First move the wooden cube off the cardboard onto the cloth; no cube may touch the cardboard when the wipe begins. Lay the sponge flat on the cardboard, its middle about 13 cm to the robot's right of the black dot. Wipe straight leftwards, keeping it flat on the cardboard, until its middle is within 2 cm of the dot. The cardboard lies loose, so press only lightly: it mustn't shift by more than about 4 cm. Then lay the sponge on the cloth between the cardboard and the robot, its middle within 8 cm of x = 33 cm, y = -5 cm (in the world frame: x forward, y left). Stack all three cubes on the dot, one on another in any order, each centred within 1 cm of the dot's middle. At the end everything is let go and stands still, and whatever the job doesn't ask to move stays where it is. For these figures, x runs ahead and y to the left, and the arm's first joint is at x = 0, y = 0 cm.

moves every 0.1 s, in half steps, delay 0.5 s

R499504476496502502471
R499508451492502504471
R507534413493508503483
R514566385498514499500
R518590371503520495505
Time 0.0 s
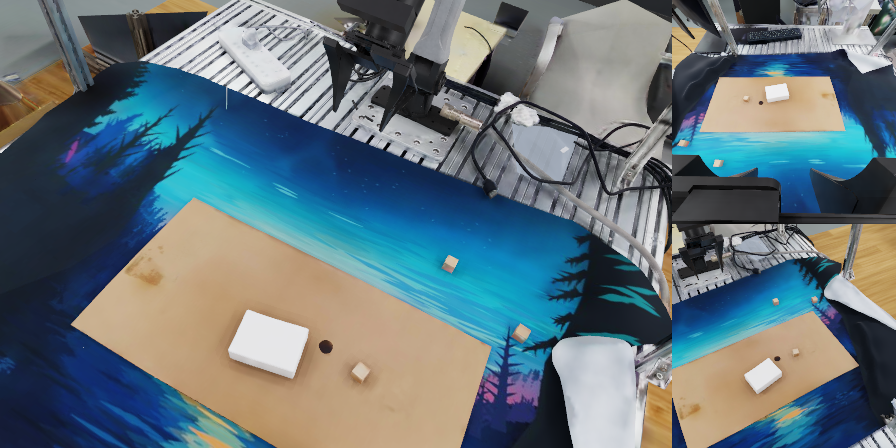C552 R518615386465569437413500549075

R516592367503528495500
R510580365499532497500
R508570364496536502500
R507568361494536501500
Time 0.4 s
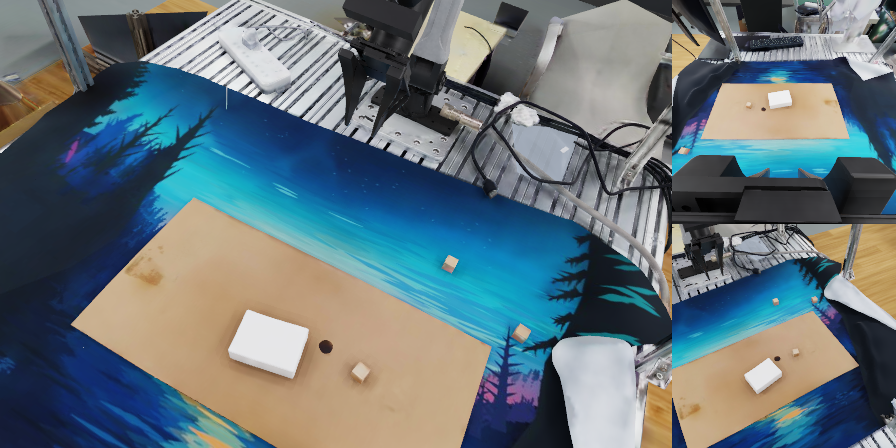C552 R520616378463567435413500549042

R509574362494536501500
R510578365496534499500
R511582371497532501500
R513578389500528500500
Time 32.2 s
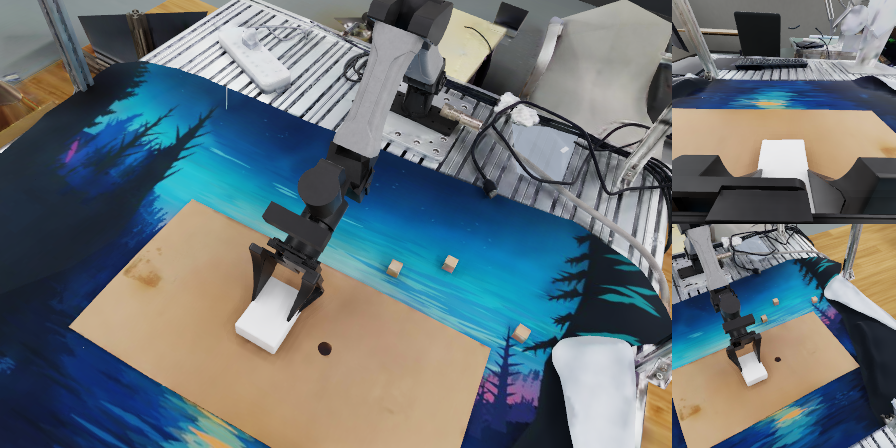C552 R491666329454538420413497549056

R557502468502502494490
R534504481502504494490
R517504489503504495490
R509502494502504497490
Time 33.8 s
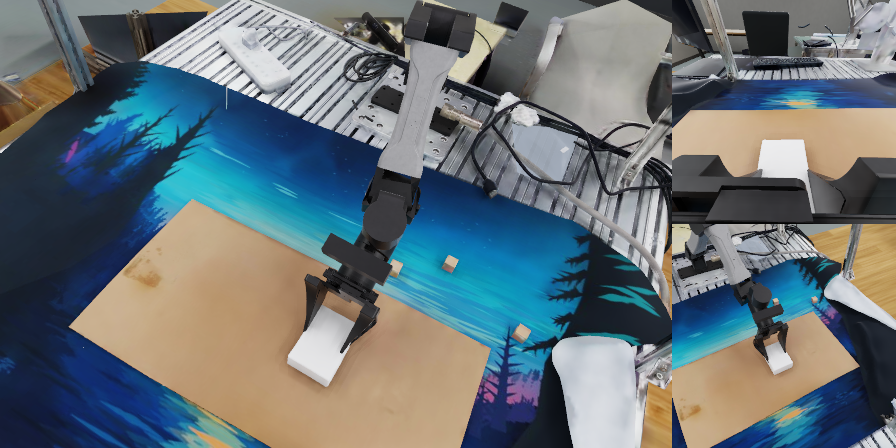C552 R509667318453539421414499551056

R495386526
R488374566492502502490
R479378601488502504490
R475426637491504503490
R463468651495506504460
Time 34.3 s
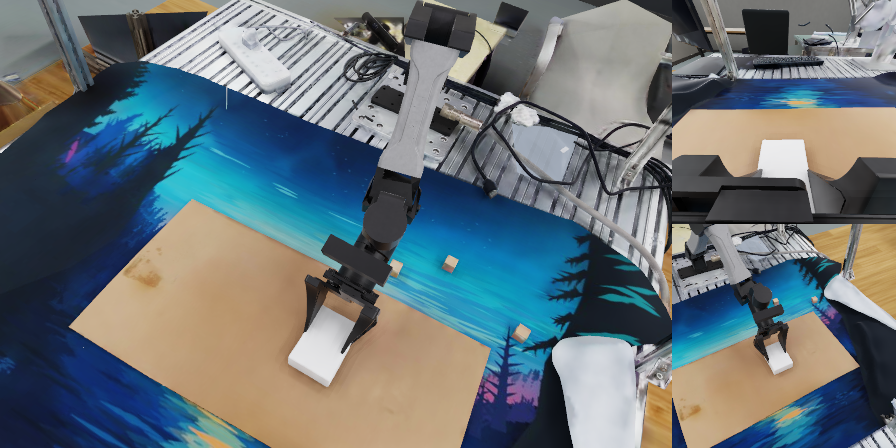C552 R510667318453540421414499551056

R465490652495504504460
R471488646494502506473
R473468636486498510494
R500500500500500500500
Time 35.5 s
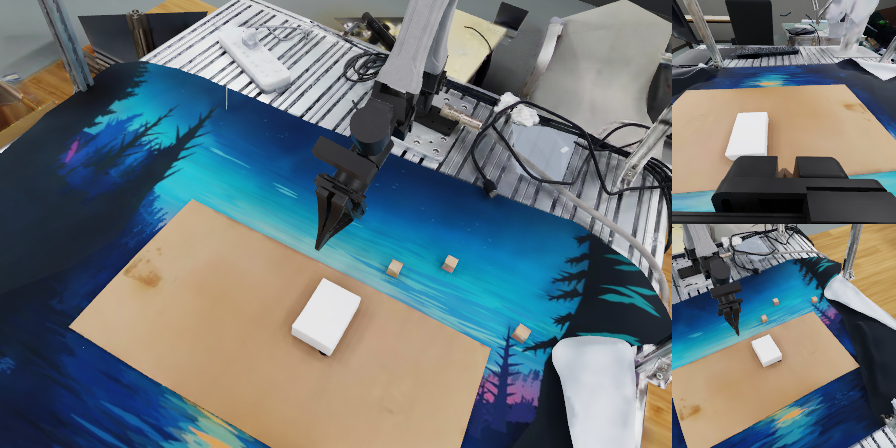C552 R507659357451547427417499555000

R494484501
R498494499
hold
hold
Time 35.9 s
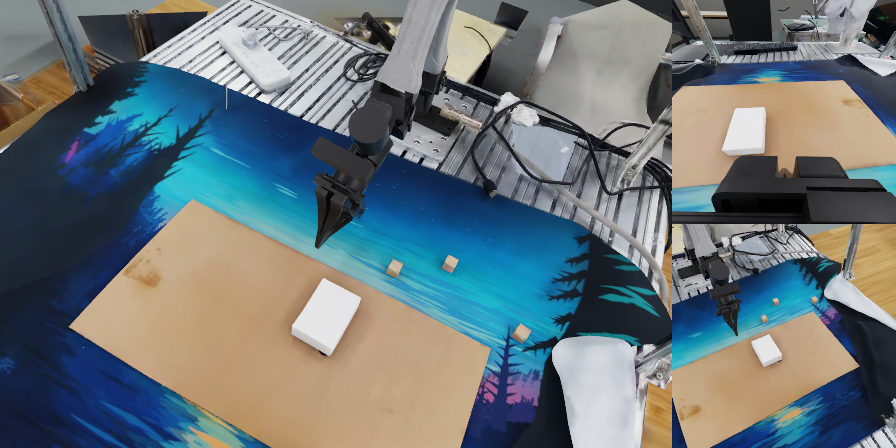C552 R506660359451548427417499556000

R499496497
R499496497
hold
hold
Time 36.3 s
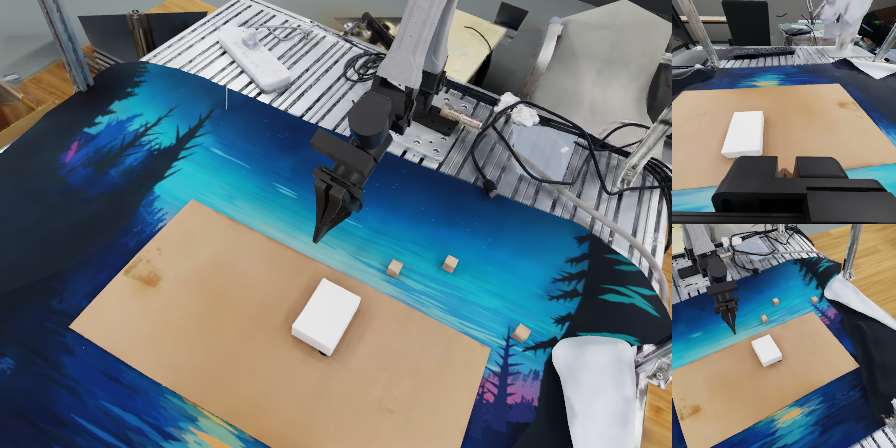C552 R506658360450546427418500557000

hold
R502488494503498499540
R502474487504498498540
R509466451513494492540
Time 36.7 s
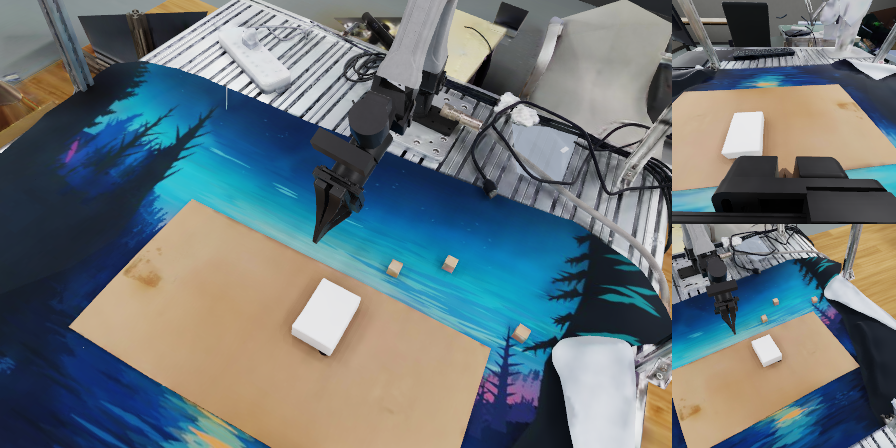C552 R506658360450546427418500557000

R515462414522492485540
R522476390532488480532
R537520393545486475521
R542574429555488471500
R542604458556490472500
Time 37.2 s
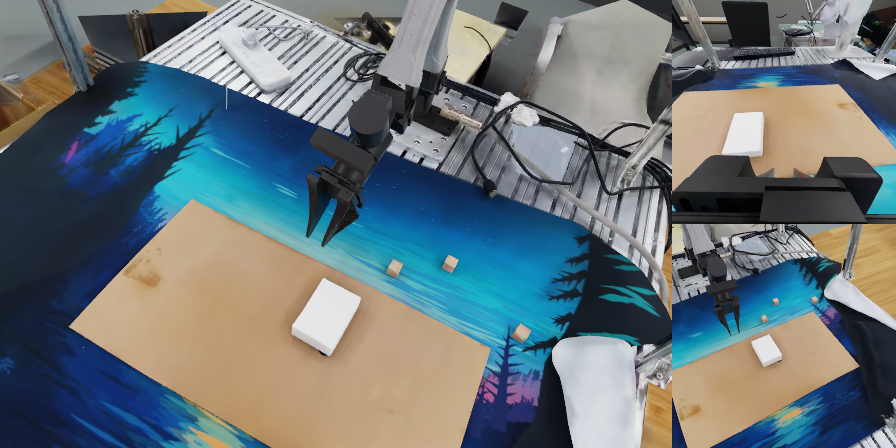C552 R505656359450547427418500557035

R535608494548494479500
R528594509537496484500
R523568515527496489500
R516542508517498492500
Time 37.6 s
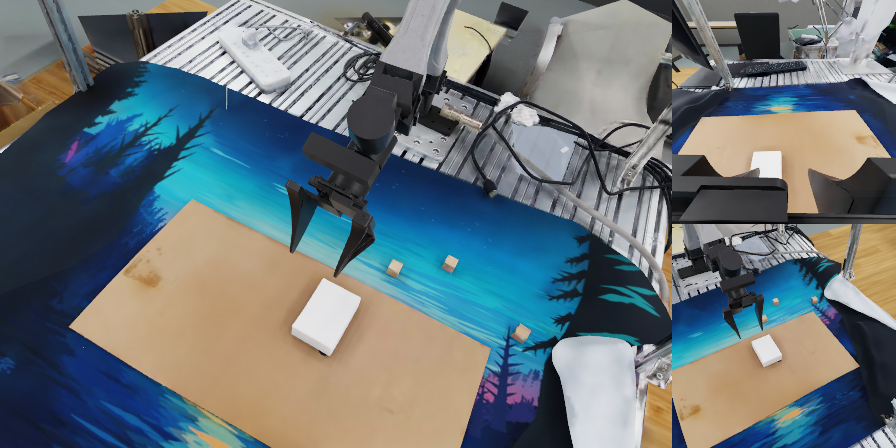C552 R505641336455549425414501552070

R512526500511498495500
R511520498507498497500
R511522498507498497500
R511522498507498497500
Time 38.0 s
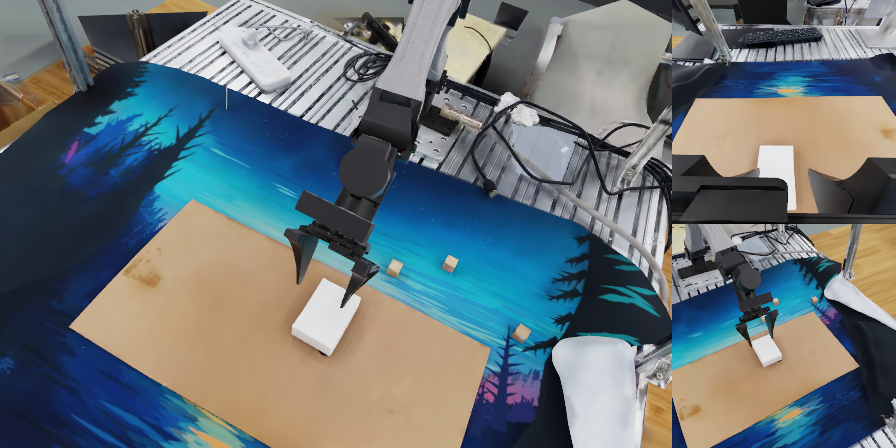C552 R508652332462565434413500550070

R511522498507498497500
R507518500507498497500
R504510501
hold
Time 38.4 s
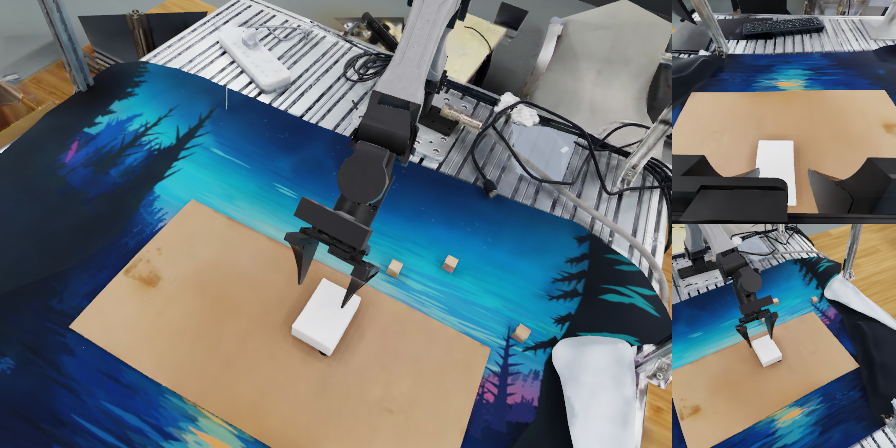C552 R508654333463567436413500550070

hold
hold
hold
hold
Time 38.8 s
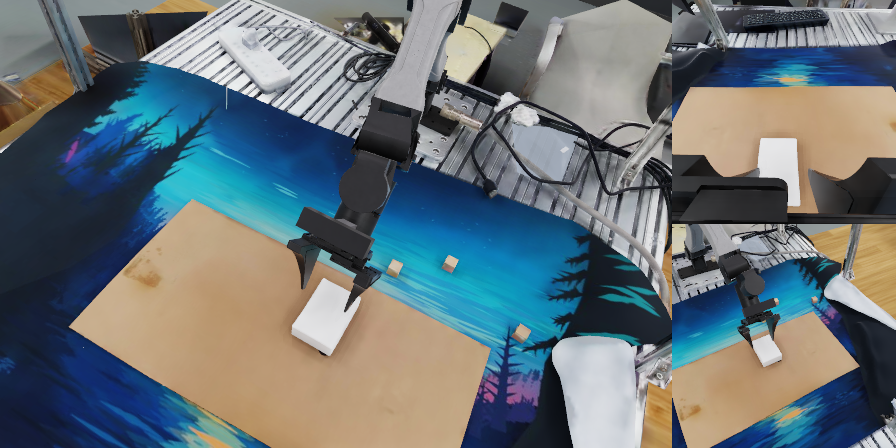C552 R510657333465570438413499549070

R502504494
R504510486
R507516483500498500500
R509518482
R508514488
R504504491
R500498493
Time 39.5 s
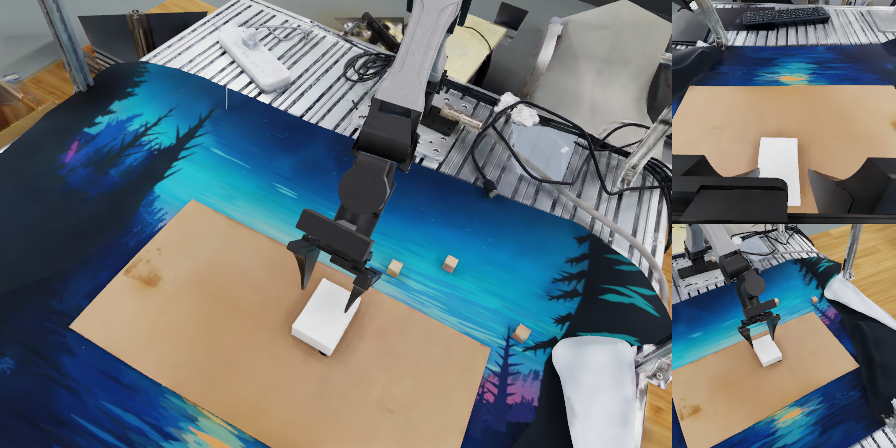C552 R510657332465570438413500549070

R499496494
R501498496
R501500496
hold
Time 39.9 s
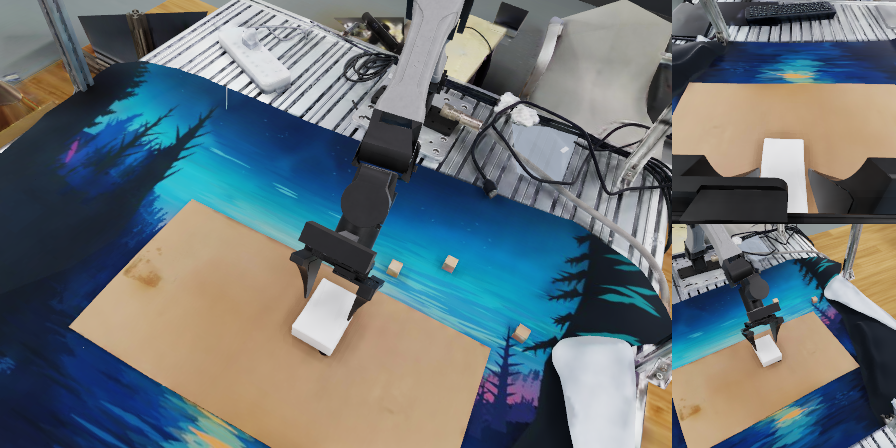C552 R511659331466571438412499548070

hold
hold
hold
hold
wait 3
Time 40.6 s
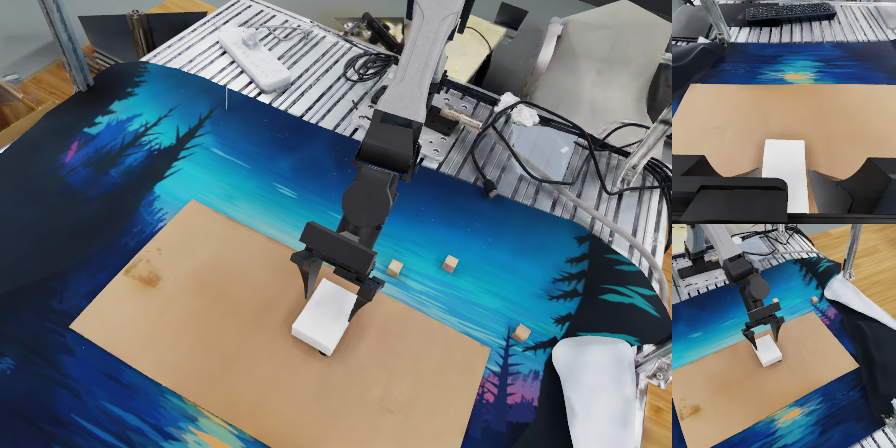C552 R511659330466571438412500548070

hold
R497510501
R495516497499500502500
R497526498
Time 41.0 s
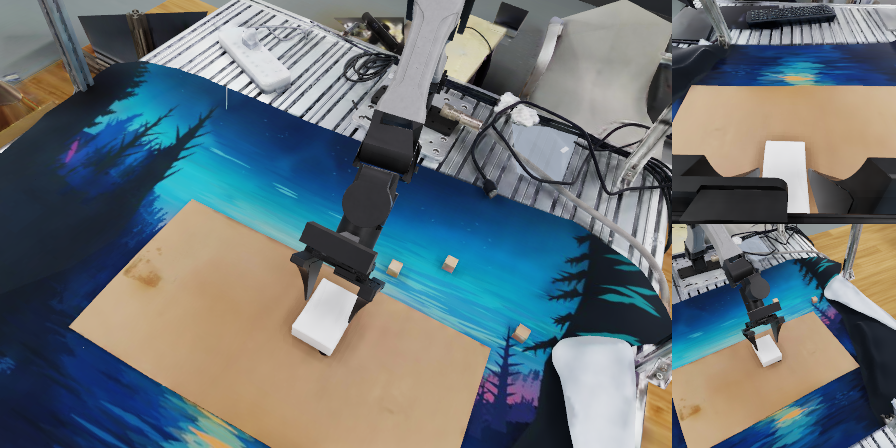C552 R511659329466570437412500548070

R497532501
R500538507
R500540512504500501500
R500530512
R499520509
R499512509
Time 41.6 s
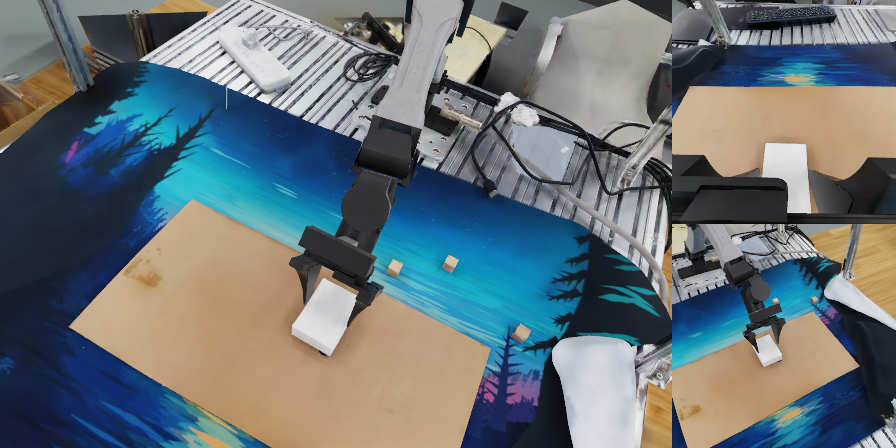C552 R511660328466569437412500548070

R499508509
R499508509
R501510510
R499508509
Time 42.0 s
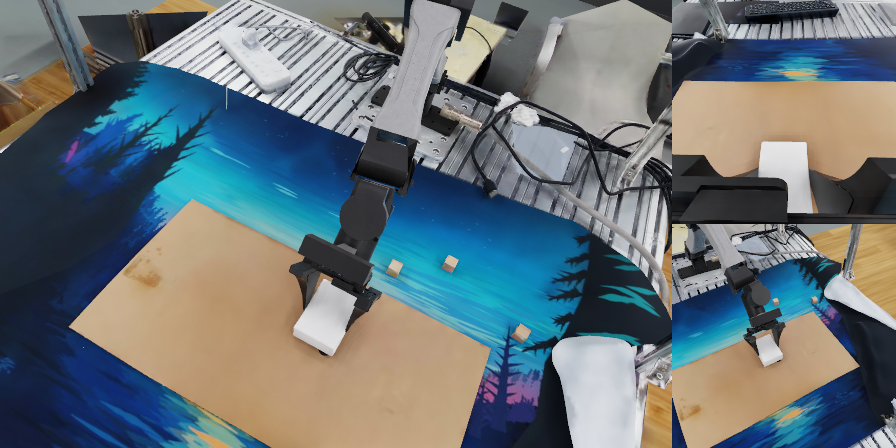C552 R511665329466569437412500548070

R498504506
hold
hold
hold
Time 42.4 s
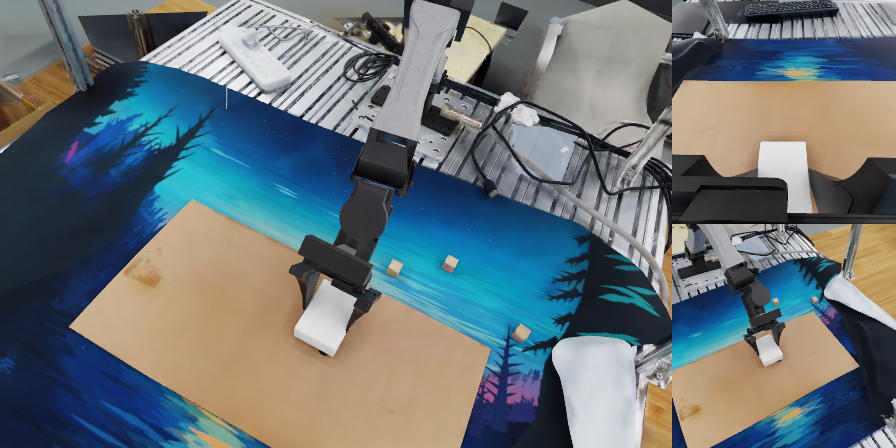C552 R511665329466569437412500548070

R499500502500500500460
R499500502500500500460
R499500502500500500460
R500498500500500500460
R500498500500500500460
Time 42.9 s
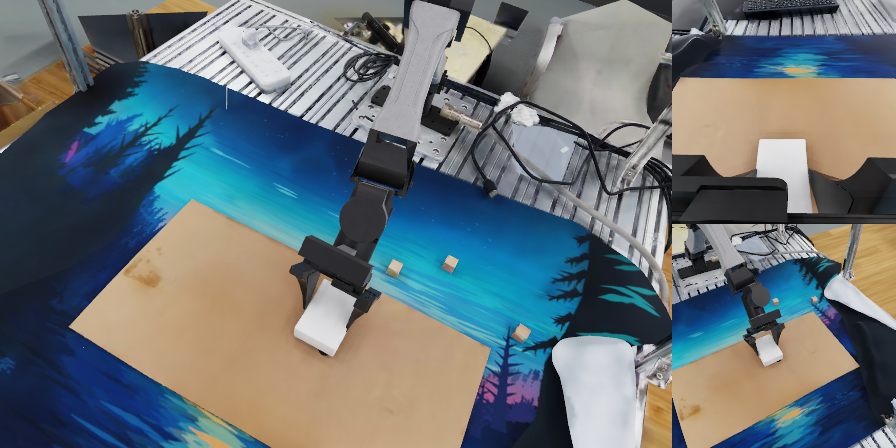C552 R511666329466570437412500548070

R500498500500500500460
R500478500
R500458500
R496418517497502501490
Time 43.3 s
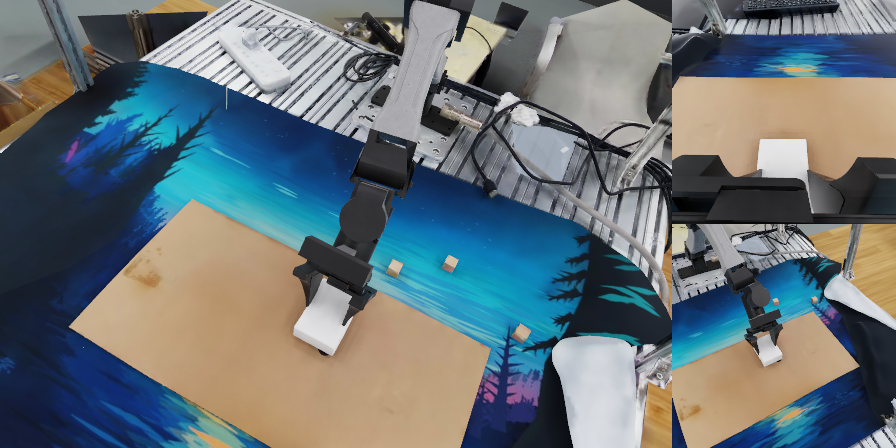C552 R511667330466570438412499548056

R494378532494502501490
R491372576491504503490
R488388614488504504490
R486442653494506501490
R482482658497506501490
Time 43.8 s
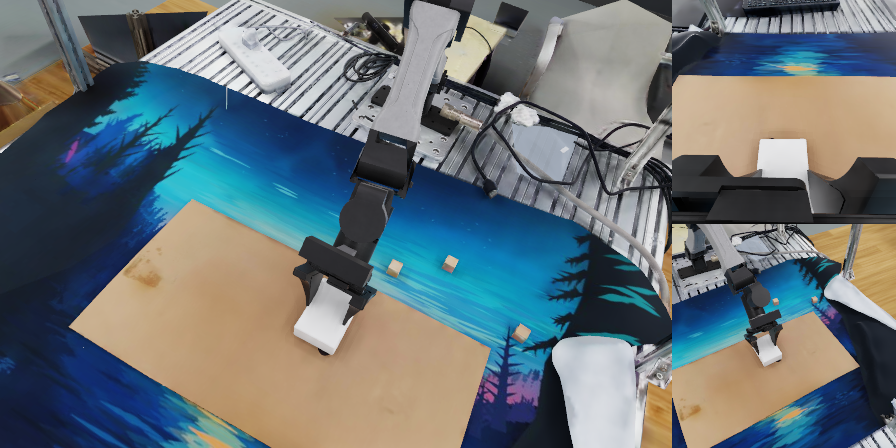C552 R511667330466571439412499548056

R485498650497506501490
R489494641493504503490
R484484626484502506490
R478482614479500510490
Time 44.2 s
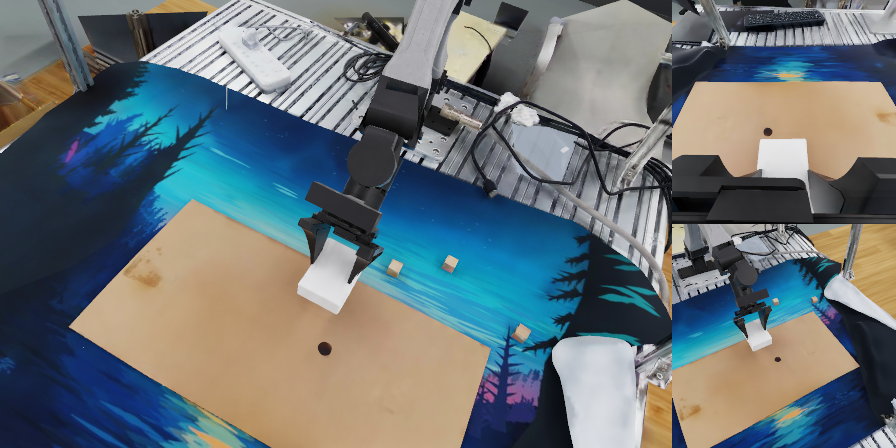C552 R511652344464569438413499550056

R482508586482498510490
R489534560488496507490
R498540521491492503490
R499532497491492503490
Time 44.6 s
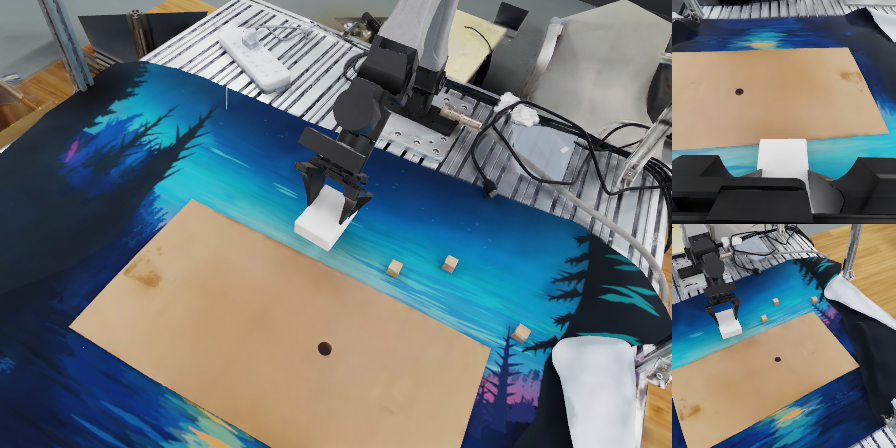C552 R509656374461573444417498555056

R494518484489494505490
R491512485491496503490
R493502488493498503490
R493496488494498501490
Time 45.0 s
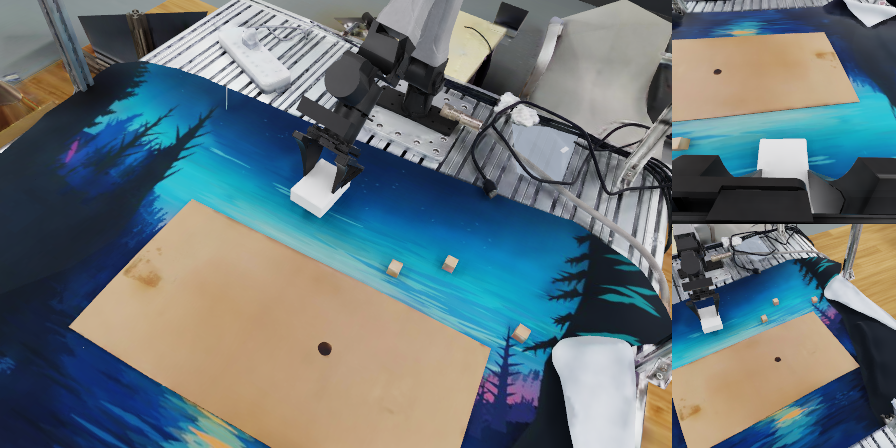C552 R508662392458572444419498558056

R496496492
R497496493
R497496493
R499496494
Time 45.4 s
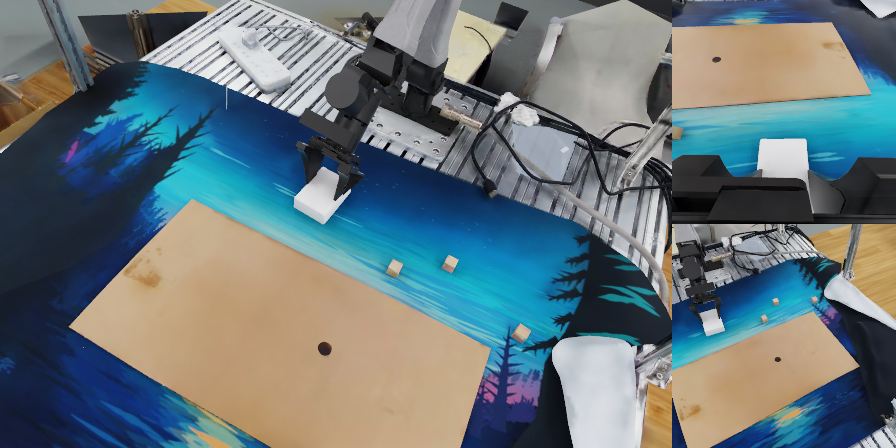C552 R509668393460571442417499556056

R499496494
R498496496
R499496497
R498498499
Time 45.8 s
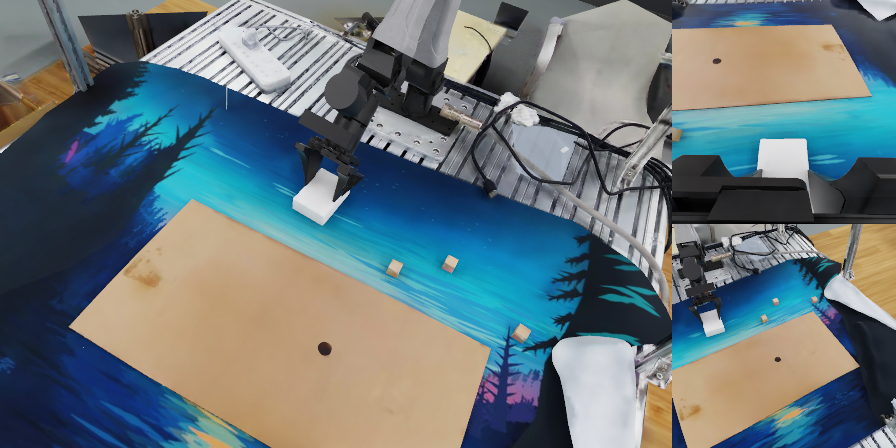C552 R508668392459570442417499556056

hold
hold
hold
hold
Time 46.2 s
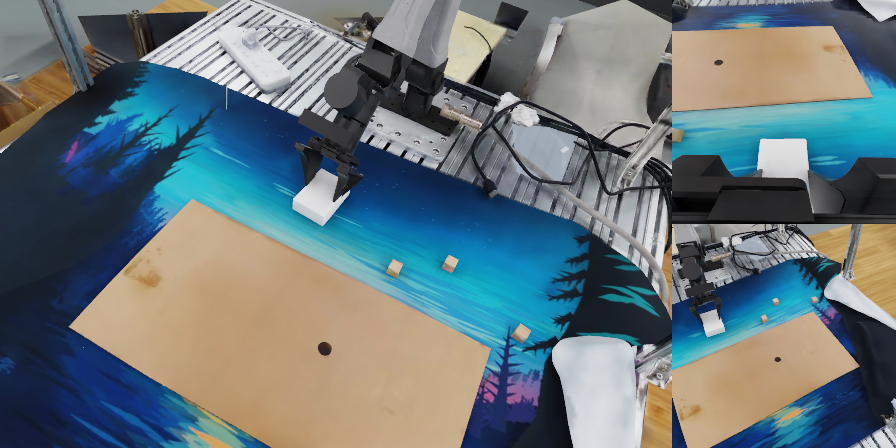C552 R508668392460570441417499556056

hold
hold
hold
R498498499499500502519
R498498499499500502519
R498498499499500502519
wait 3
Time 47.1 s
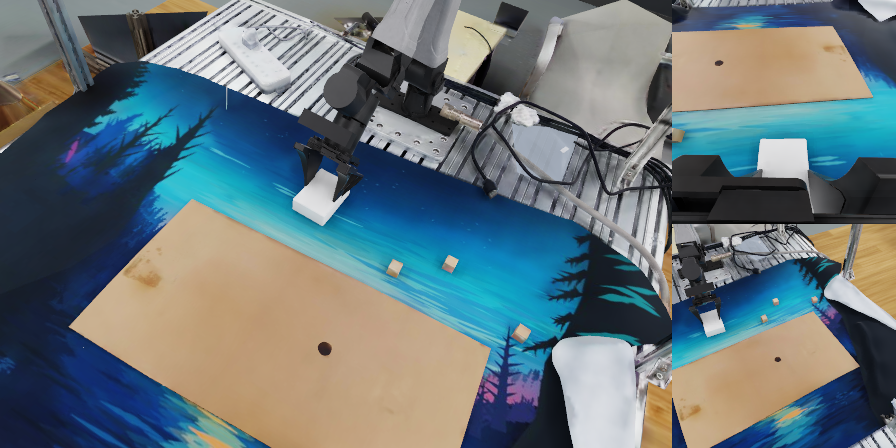C552 R508668392460570440417500555056

hold
R502482501
R502464501
R504432501
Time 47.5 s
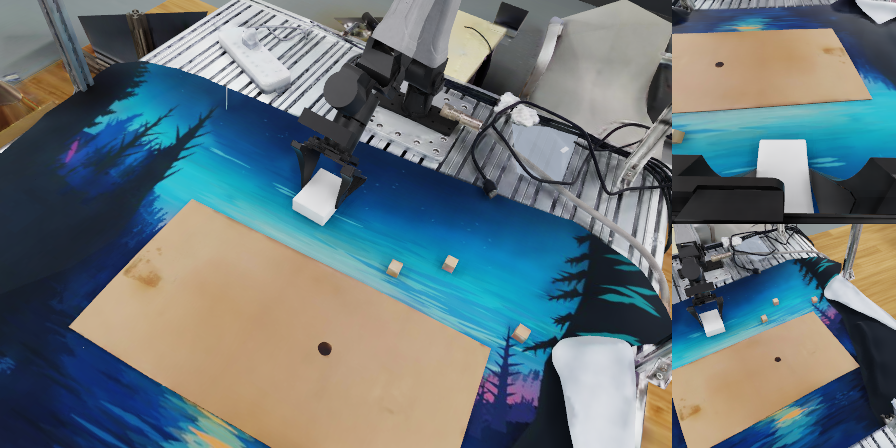C552 R508667391460569440417499555072

R504402493
R534412467500496500500
R565438449501494498500
R608492434507490493500
R624524431509492489500
R619536428508496491474
R611538422507500493474
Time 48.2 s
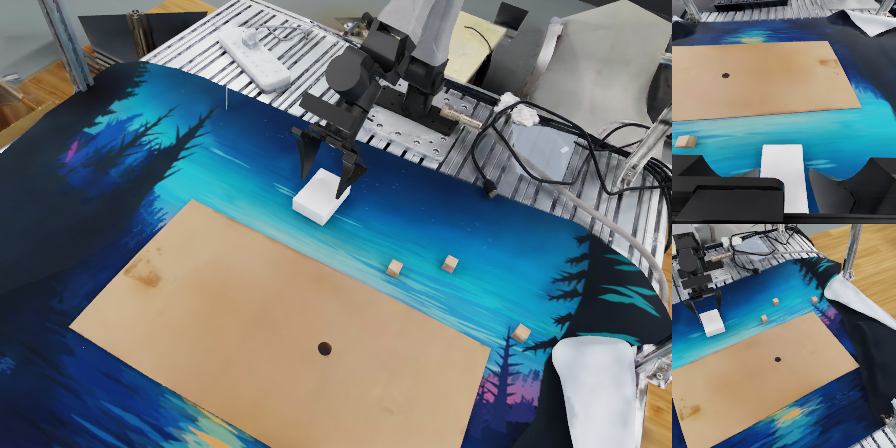C552 R507657390458567438417499555072

R589526427502504497483
R574512427498506499500
R546498441494510501505
R531494453493510500500
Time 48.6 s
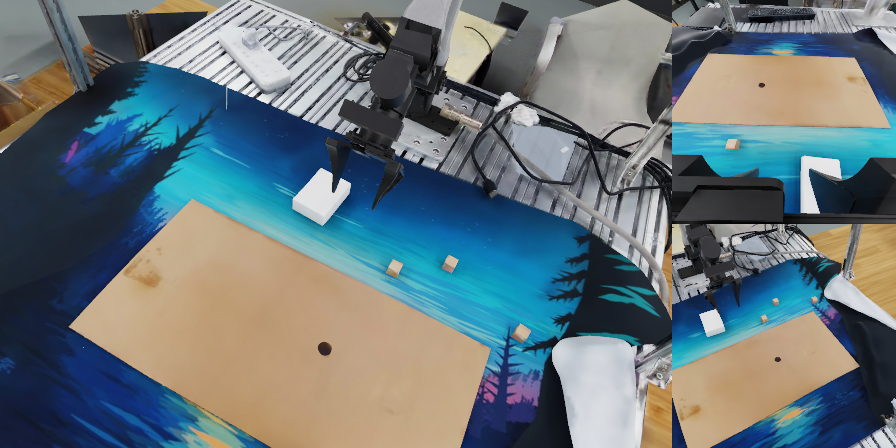C552 R524654377466567434411499545068

R513492473493510500500
R504492483494508501500
R500492488497506501500
R502492489497506501500
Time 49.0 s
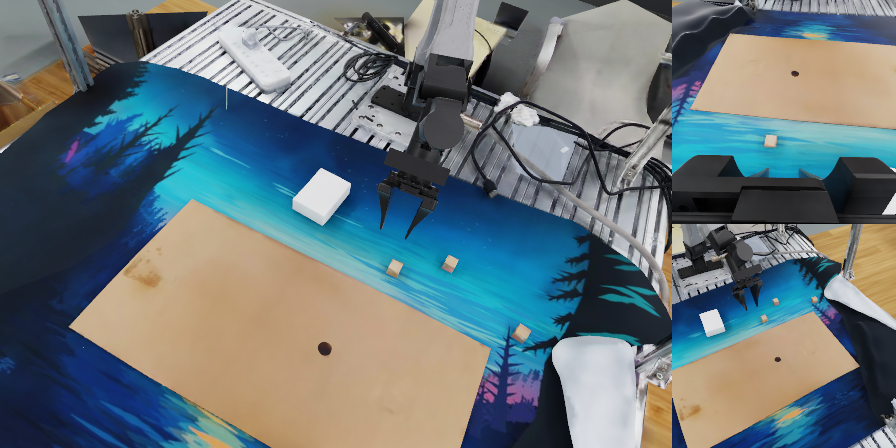C552 R541661367472572437408499540043

R503492488
R505494489
R504496493
hold
